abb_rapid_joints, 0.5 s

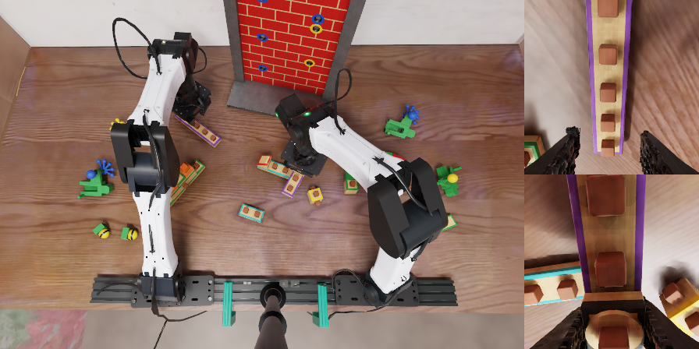R joints 31 109 80 -60 -1 59, 306 -74 68, -1 1 -100, -49 -87 0, 31. L joints -5 137 126 -81 2 -56, 457 212 77, -4 -1 -100, 78 -63 -2, 36. Camera 0 21 873, 34 1 -94, 0 -100 -1
T_ROB_R: MoveAbsJ [30.5,108.9,79.8,-59.9,-1.2,58.5], vmax, fine, tool0;
T_ROB_R: g_MoveTo 31.3;
T_ROB_L: MoveAbsJ [-5.5,137.1,125.9,-81.0,1.9,-55.6], vmax, fine, tool0;
T_ROB_L: g_MoveTo 35.7;

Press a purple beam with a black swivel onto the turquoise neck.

T_ROB_R: MoveAbsJ [30.7,109.2,79.5,-59.7,-1.2,58.7], vmax, fine, tool0;
T_ROB_R: g_MoveTo 19.9;
T_ROB_L: MoveAbsJ [-4.8,135.6,124.3,-79.1,1.2,-55.0], vmax, fine, tool0;
T_ROB_L: g_MoveTo 35.8;
